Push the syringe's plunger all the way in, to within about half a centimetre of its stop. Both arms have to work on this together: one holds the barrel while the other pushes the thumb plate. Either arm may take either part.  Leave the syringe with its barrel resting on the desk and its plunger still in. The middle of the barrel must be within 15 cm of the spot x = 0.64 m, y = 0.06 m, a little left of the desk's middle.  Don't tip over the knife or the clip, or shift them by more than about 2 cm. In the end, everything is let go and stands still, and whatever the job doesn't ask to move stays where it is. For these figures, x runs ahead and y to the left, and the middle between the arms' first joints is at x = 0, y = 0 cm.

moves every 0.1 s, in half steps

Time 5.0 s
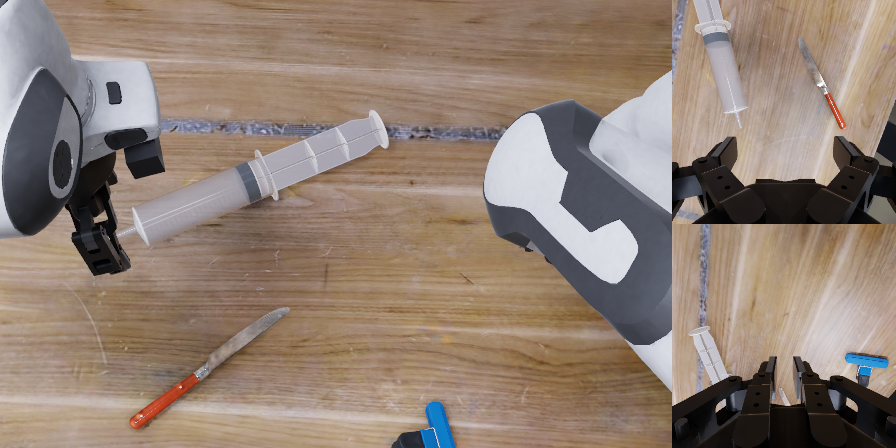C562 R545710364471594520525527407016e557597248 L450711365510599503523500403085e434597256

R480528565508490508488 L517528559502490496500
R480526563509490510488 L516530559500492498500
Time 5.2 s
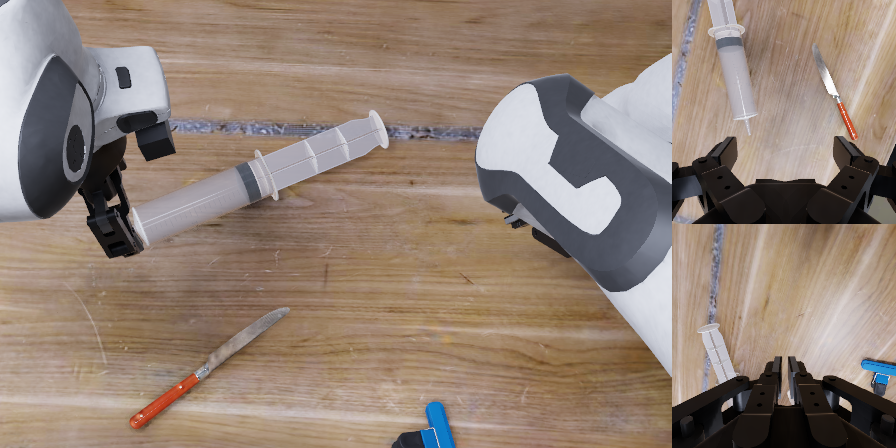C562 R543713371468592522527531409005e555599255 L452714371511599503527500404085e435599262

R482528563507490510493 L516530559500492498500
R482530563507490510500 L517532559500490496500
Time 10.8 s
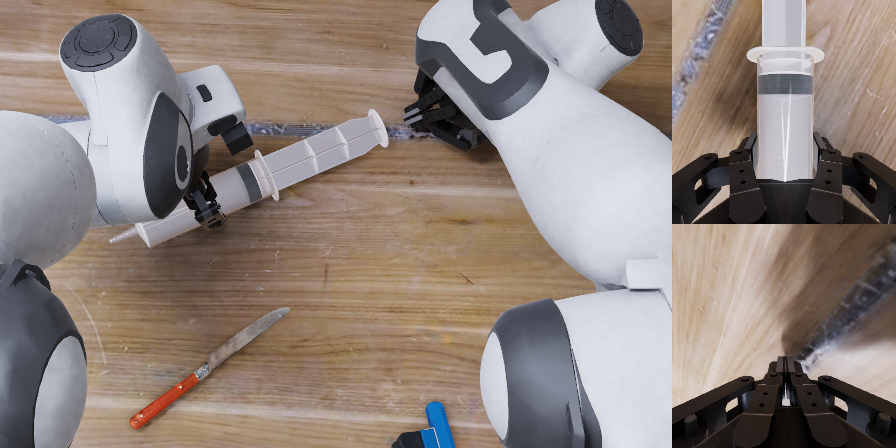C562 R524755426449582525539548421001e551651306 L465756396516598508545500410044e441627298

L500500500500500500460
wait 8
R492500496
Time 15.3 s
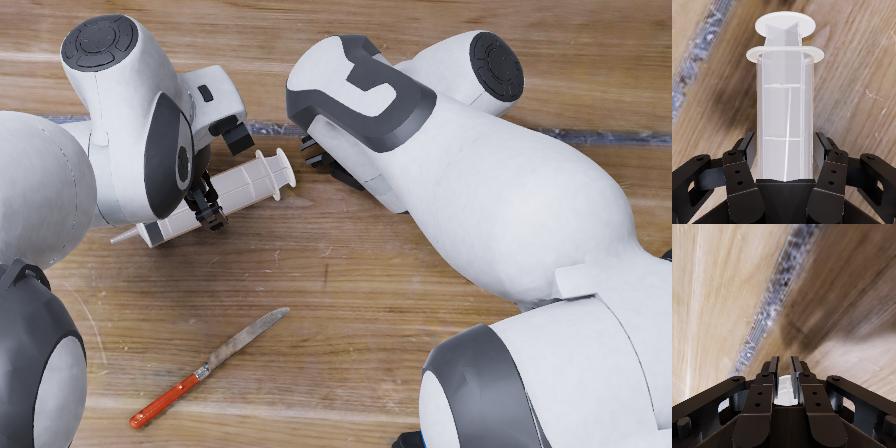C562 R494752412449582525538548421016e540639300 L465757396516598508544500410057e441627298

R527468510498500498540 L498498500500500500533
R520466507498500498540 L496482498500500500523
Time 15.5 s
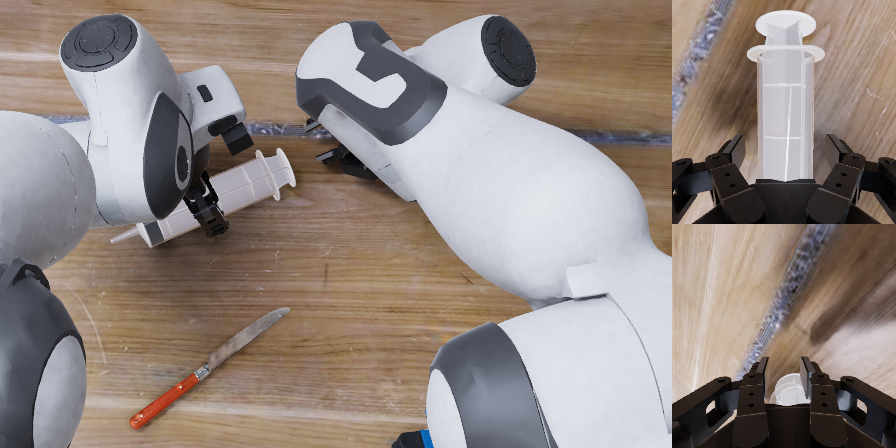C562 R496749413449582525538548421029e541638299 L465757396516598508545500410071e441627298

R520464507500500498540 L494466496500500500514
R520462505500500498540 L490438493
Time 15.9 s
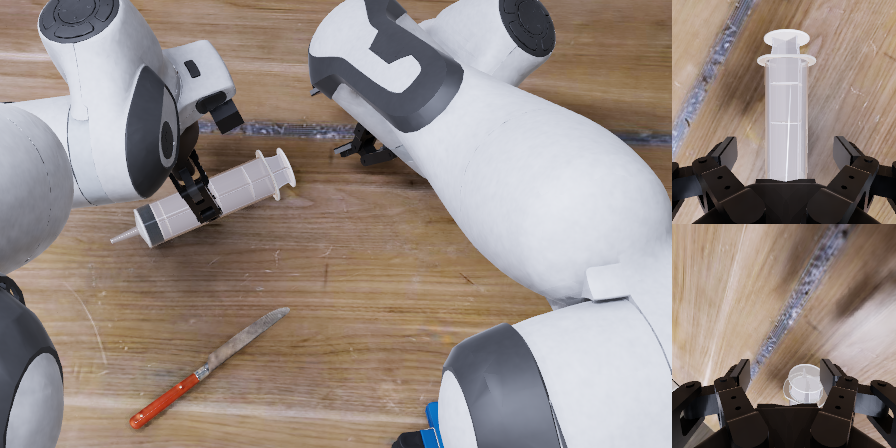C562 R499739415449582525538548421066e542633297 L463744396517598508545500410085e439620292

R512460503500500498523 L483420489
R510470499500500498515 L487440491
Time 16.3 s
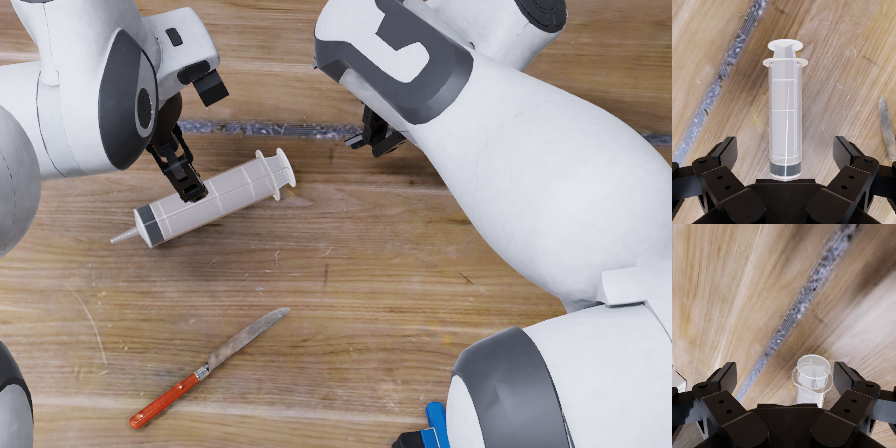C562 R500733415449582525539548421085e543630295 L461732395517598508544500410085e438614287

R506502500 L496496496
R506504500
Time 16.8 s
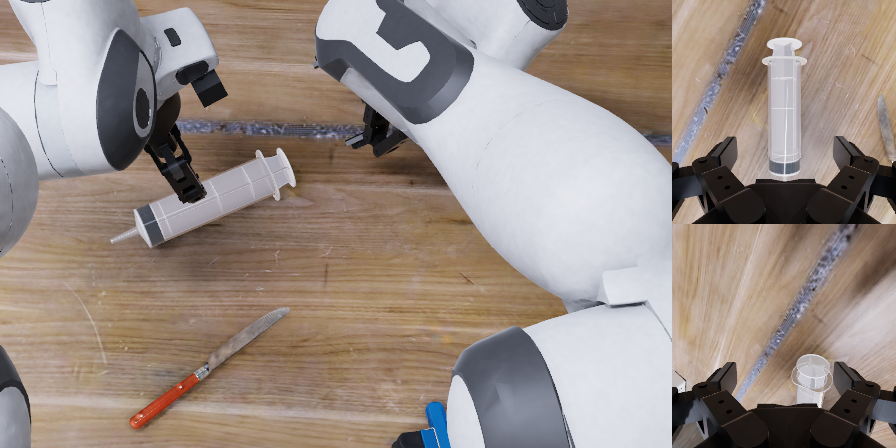C562 R500733415449582524539548421085e543630295 L461732394517598508544500410085e438614286

R506502502
R506504502
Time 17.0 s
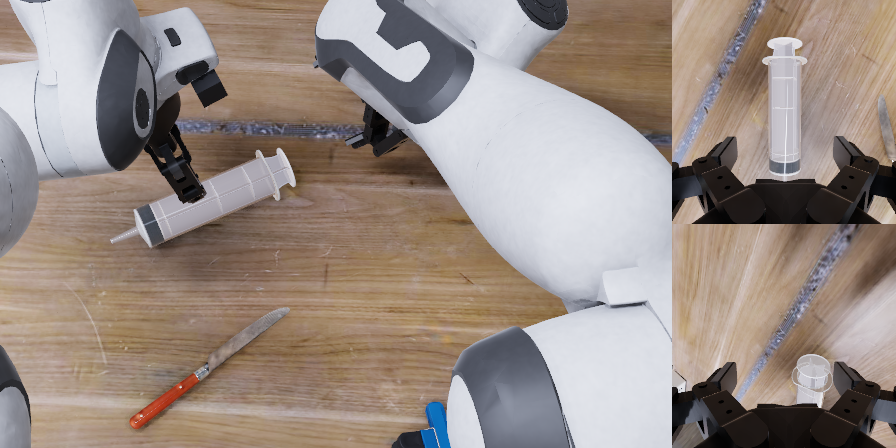C562 R500733415449582525539548421085e543630295 L461732394517598508544500410085e438614286

R506504502
R502502500
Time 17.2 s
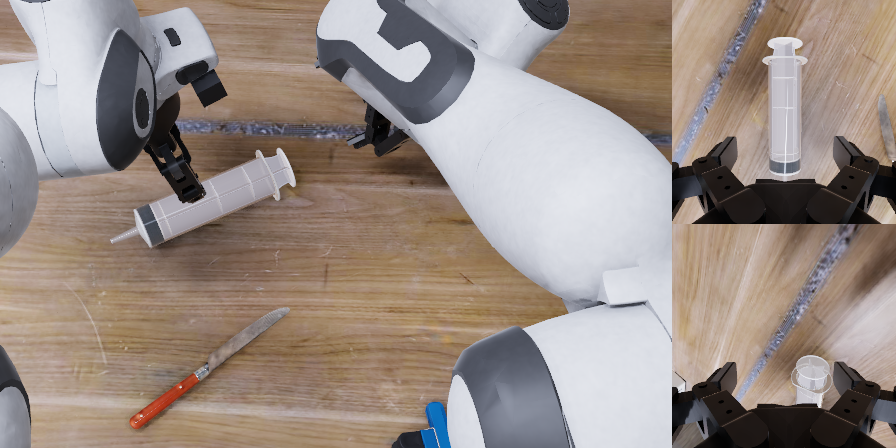C562 R500733415449582525539547421085e543630295 L461732394517598508544500410085e438614286

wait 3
R504502500
hold
hold
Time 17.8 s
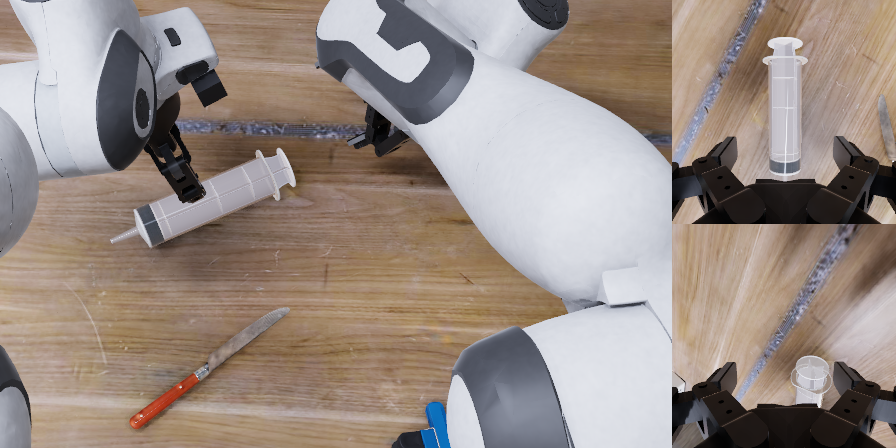C562 R500733415449583524539547421085e543630295 L461732394516598508545500410085e438614286

hold
hold
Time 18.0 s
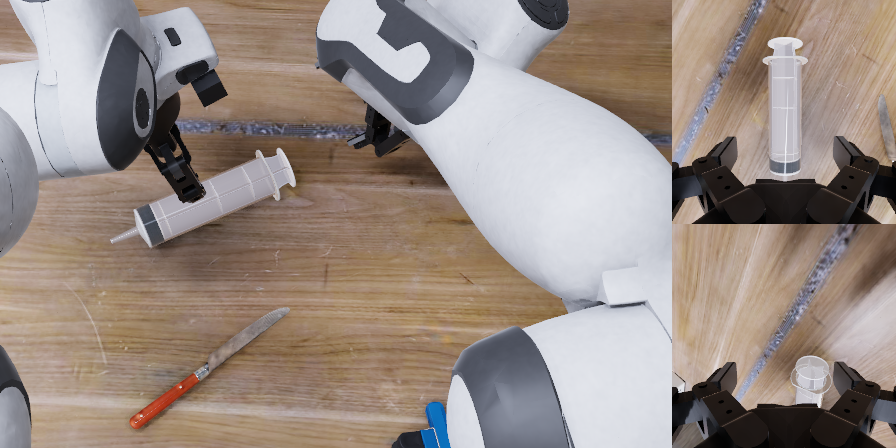C562 R500733415449583524539547421085e543630295 L461732394516598508545500410085e438614286

hold
hold
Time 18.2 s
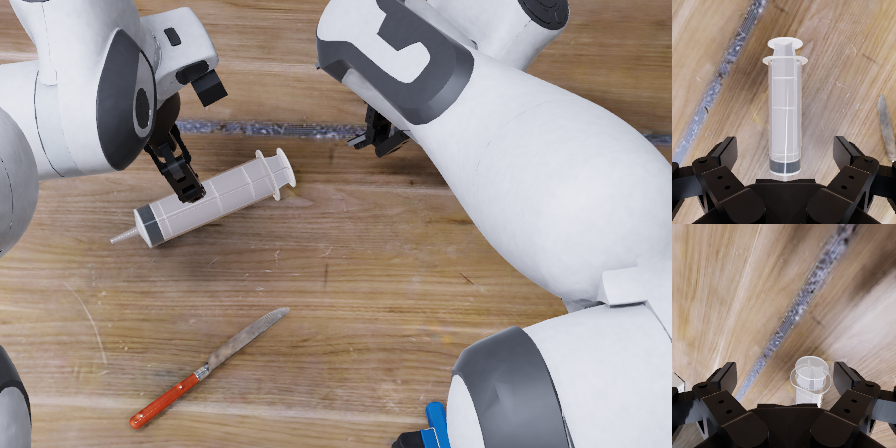C562 R500733415449583524539547421085e543630295 L461732394516598508545500410085e438614286

hold
hold
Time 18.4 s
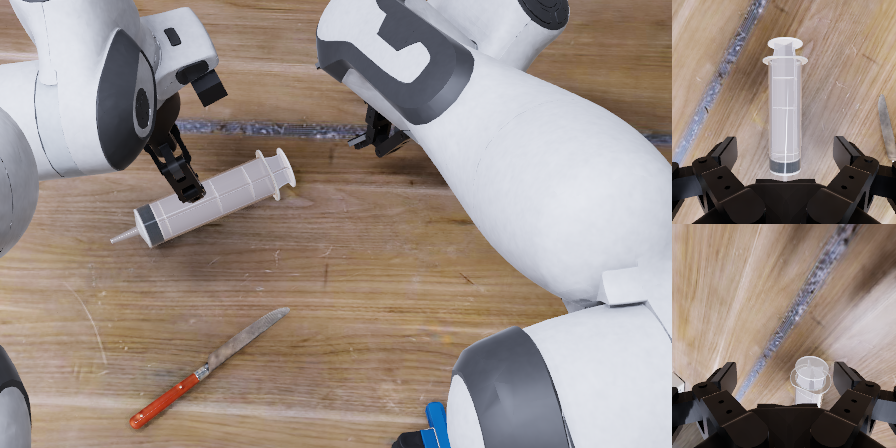C562 R500733415449583524539547421085e543630295 L461732394516598508545500410085e438614286

hold
hold
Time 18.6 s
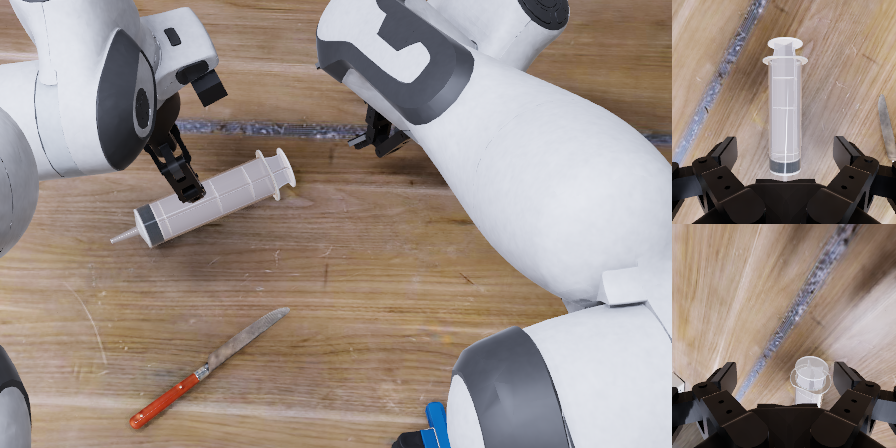C562 R500733415449583524539547421085e543630295 L461732394516598508545500410085e438614286

done
